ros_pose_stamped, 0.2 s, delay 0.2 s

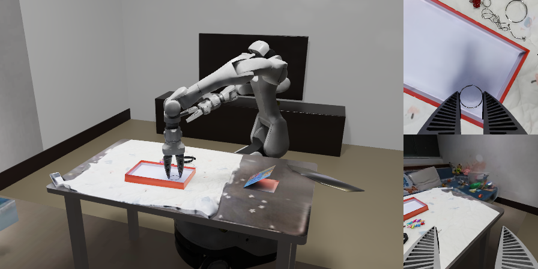R 354 -244 157, 93 4 -37, 3 -100 -1, 119. L 560 262 45, -1 0 -100, -99 15 1, 45. Camera 955 1754 808, -32 -88 -34, -94 34 0
right_pose: {position: {x: 0.3541, y: -0.2444, z: 0.1567}, orientation: {x: -0.828, y: -0.010, z: -0.560, w: 0.015}}
right_gripper: {position: 0.1192}
left_pose: {position: {x: 0.5602, y: 0.2625, z: 0.0447}, orientation: {x: 0.651, y: -0.759, z: -0.002, w: 0.004}}
left_gripper: {position: 0.0453}

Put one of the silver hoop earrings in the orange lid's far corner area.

left_pose: {position: {x: 0.5634, y: 0.2642, z: 0.0306}, orientation: {x: 0.646, y: -0.763, z: -0.002, w: 0.002}}
left_gripper: {position: 0.0389}
